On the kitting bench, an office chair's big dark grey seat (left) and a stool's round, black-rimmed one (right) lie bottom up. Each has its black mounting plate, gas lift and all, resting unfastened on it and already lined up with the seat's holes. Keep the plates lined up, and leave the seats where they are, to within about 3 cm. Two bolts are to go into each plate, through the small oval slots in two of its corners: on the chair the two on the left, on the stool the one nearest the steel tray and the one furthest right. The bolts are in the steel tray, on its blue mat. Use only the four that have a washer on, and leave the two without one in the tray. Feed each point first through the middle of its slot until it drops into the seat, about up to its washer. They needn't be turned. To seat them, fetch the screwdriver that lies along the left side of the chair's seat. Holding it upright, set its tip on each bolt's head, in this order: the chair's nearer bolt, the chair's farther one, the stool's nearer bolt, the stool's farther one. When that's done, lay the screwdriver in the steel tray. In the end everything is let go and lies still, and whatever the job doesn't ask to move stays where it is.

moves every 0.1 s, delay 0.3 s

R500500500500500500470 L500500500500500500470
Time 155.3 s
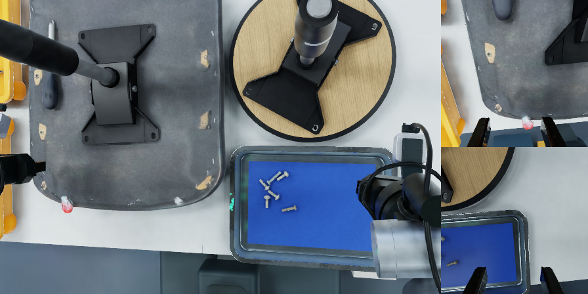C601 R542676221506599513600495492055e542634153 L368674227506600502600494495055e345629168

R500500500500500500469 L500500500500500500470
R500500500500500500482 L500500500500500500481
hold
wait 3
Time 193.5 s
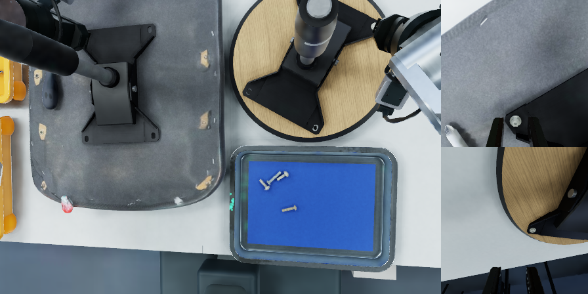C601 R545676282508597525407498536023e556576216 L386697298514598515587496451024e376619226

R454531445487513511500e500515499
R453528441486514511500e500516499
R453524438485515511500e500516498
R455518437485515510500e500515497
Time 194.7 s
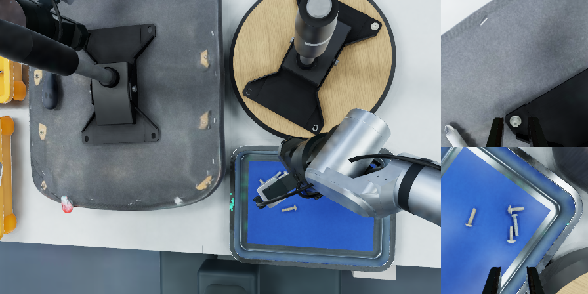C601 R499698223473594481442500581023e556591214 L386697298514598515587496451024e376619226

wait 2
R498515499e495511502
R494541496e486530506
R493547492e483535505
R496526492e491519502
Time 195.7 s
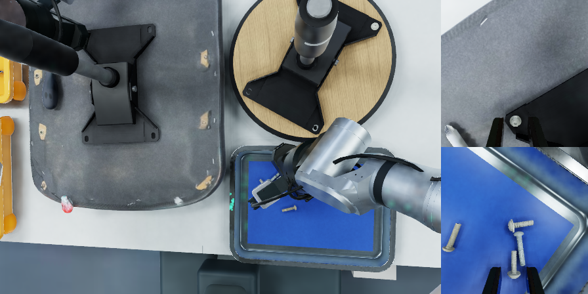C601 R496712220473594480442501581023e551601216 L386697298514598515587496451024e376619226

R501500501500500500477
R501501501500500500477
R500500500500500500489
R500500500500500500489
R500500500500500500489
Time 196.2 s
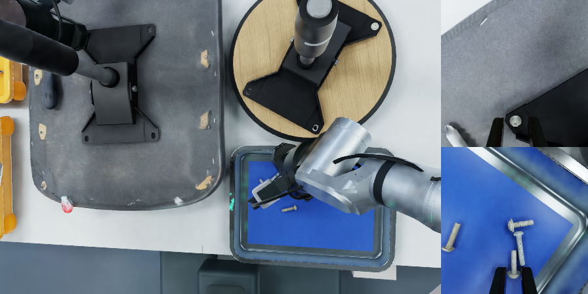C601 R496712220472594480442501581012e551601216 L386697298514598515587496451024e376619226

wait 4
R500493500e503495499
R500478500e509486496
R500473501e511484495
R499485502e506491497
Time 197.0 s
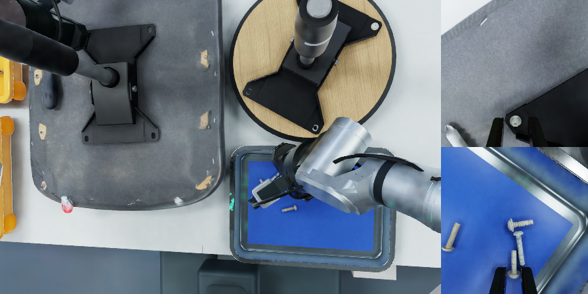C601 R496711220473594480442501581012e552601216 L386697298514598515587496451024e376619226

R499496500
hold
hold
hold
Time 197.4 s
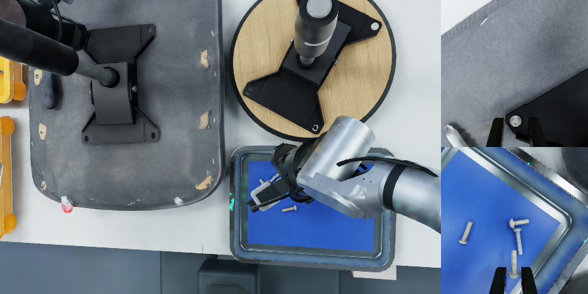C601 R496705220472594480442501582012e554597215 L386697298514598515587496451024e376619226

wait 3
R500500500501500501490e501500499
R497500498501499503490e502500498
R493500494501497506490e503501496
R490500492503496509490e504502494
R488499492504496511490e506501492
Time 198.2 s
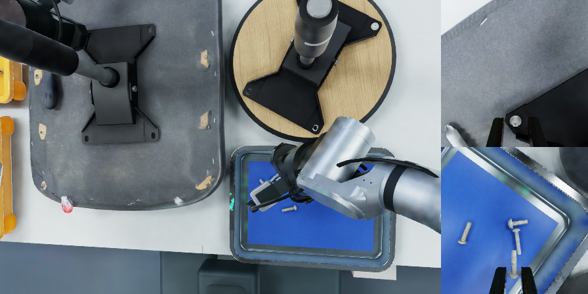C601 R496704220471594481441499581012e555597214 L386697298514598515587496451024e376619226

R486497491505496512490e507501491
R485496492508496513490e508501489
R486494493510496514490e508501488
R488493495511496514490e509500487
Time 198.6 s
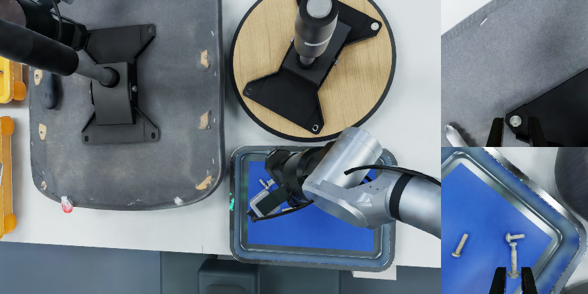C601 R490703218458589484437484576012e557597211 L386697298514598515587496451024e376619226

R489492498513497513490e509500487
R492490501515499511490e509500486
R496489503517500510490e509499485
R500489505518500508490e509498485
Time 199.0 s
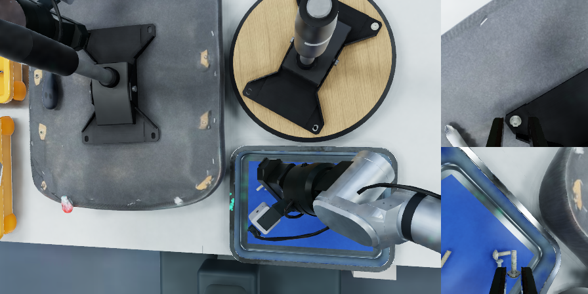C601 R484700217441581496438458567012e560597206 L386697298514598515587496451024e376619226

R504490506519501505490e508498486
R508489509519503502490e507497487
R513490510519505500490e507496487
R517491509518505498490e507497487
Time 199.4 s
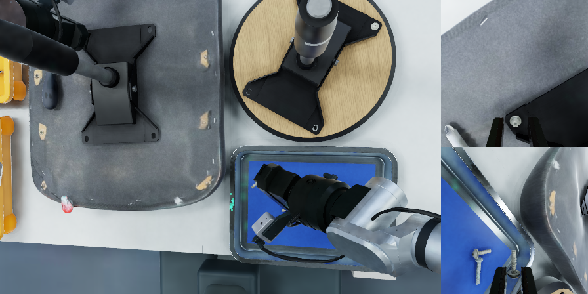C601 R483696219433573513444438554012e563597201 L386697298514598515587496451024e376619226

R518492508517504496490e506497488
R520493507515504495490e505496489
R520494506513504494490e504496491
R518495505511504493490e504497492
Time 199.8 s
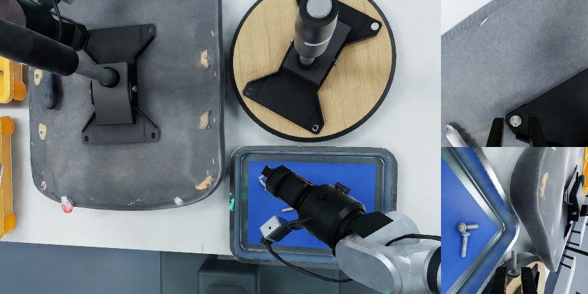C601 R488691224434566537445425537012e566595196 L386697298514598515587496451024e376619226

R515496503508503494490e503497493
R512497502505502496490e502498495
R508498501503502498490e501498497
R503499500e500500499
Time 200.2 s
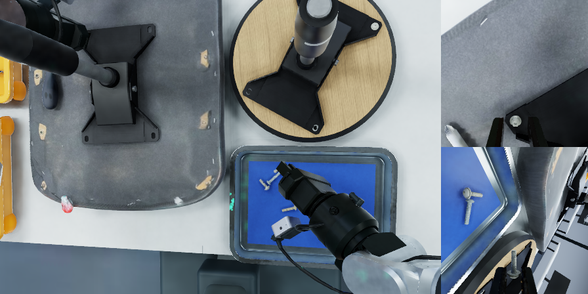C601 R496689227443563553439425525012e568594193 L386697298514598515587496451024e376619226

hold
hold
hold
hold
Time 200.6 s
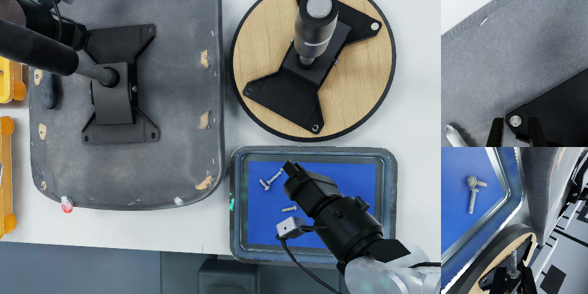C601 R498688227445563555438425524012e568594192 L386697298514598515587496451024e376619226

R500500502501500499490e500501501
R499499509504502499490e498504502
R497496518507504499490e496508505
R497496524509506497490e494511508
R498496529511508494490e492514510
R500497530511509491490e490517511
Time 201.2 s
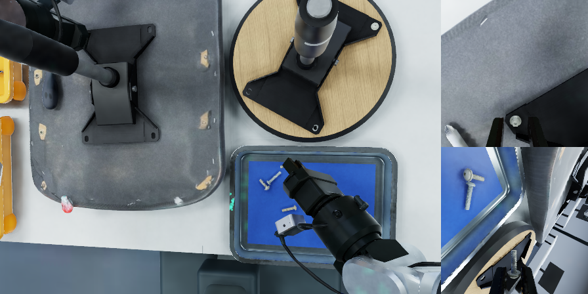C601 R498688230447561559438425522012e567595193 L386697298514598515587496451024e376619226

R503499529510510488490e489517513
R506501527508510486490e486518515
R509503522506510483490e485518515
R511505516504510479490e483518515
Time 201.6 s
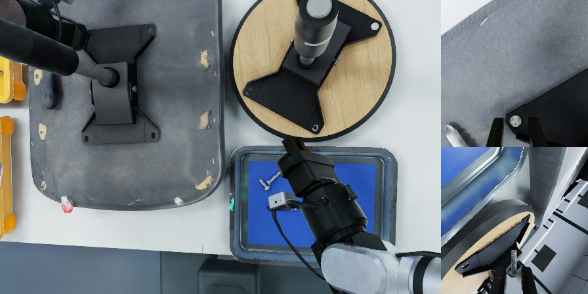C601 R499687243465556575430431519012e563602197 L386697298514598515587496451024e376619226

R512508508500508477490e482518516
R511508502497506476490e481515516
R511507497496505476490e482514514
R509505493494503478490e482513513
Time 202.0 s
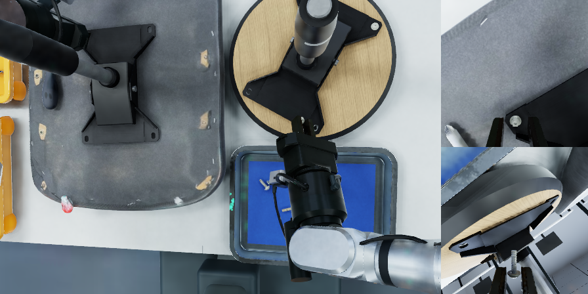C601 R504689250490557581417450525012e558608203 L386697298514598515587496451024e376619226

R509504492493502480490e485509511
R506501493494501483490e487507509
R503501493495500487490e490506507
R502500496497500493490e494503504
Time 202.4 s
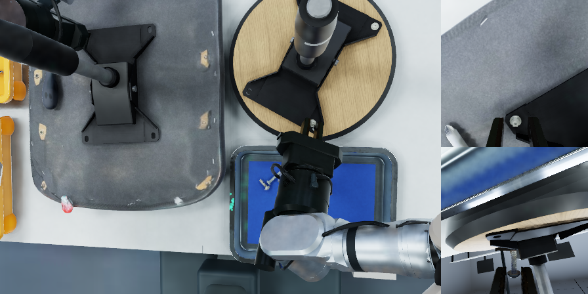C601 R510692248516562577407483533012e551614208 L386697298514598515587496451024e376619226

R501500499499500497490e498500502
hold
hold
hold
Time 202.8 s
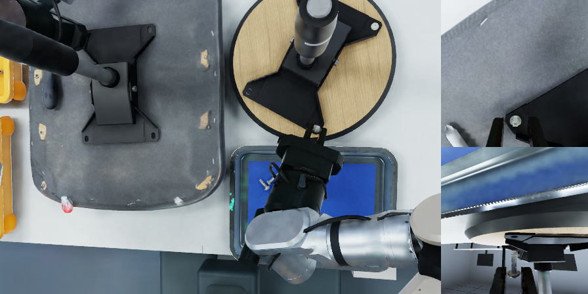C601 R511692245527563572406501534012e547616211 L386697298514598515587496451024e376619226

hold
R500507502e498502500
R501519504e495507499
R501522504e495508498
R501512501e498504498
R500503500
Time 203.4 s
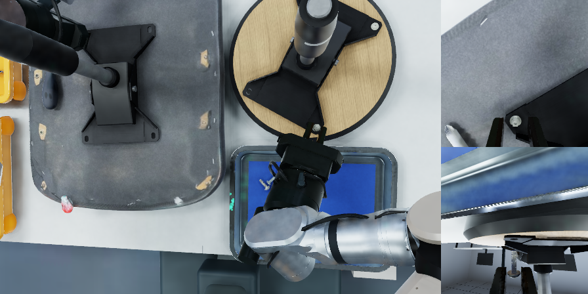C601 R511695247527563573406501534012e546617211 L386697298514598515587496451024e376619226

hold
hold
hold
R500500500500500501514
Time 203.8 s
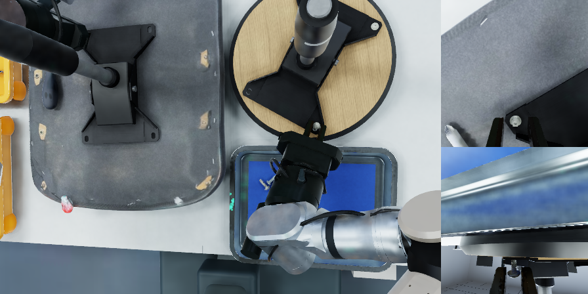C601 R511698247527563573406501534012e545618210 L386697298514598515587496451024e376619226

R500500500500500500513
R500499500500500500510
hold
hold
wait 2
